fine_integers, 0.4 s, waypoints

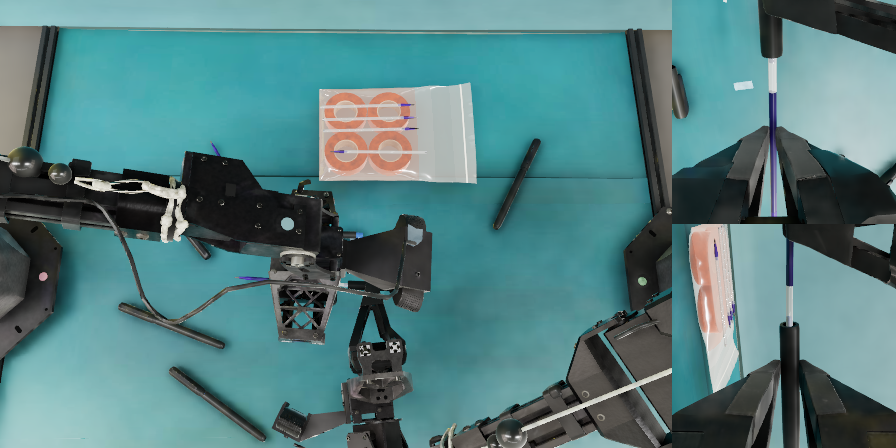R -32 -30 104, 99 11 1, -1 1 100, 9. L -19 38 115, 0 0 -100, -100 6 0, 2. Camera -167 7 801, 30 0 -95, 1 -100 0
-3195,-2992,10395,11423,12894,12895,870,-1890,3803,11489,-21523,22861,-76,216

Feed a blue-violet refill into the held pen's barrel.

-3207,-3003,10387,11404,12901,12916,0,-1796,3145,11492,-21528,23020,-285,0
